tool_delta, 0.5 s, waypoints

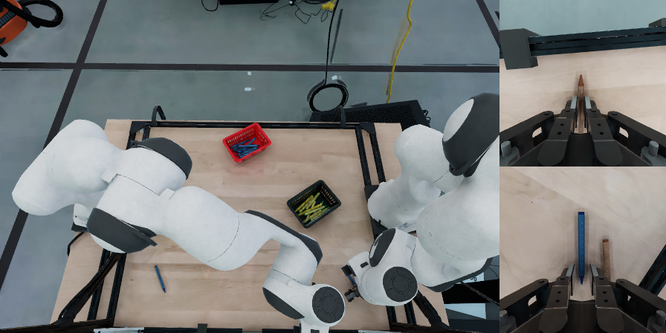R 334 994 56, 6 100 3, 89 -7 45, 18. L 157 994 6, 0 100 0, -100 0 10, 7. Camera 1016, -1 90 44, 100 1 0

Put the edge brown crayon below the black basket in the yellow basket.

R500500500500500500499 L478538465496502502493
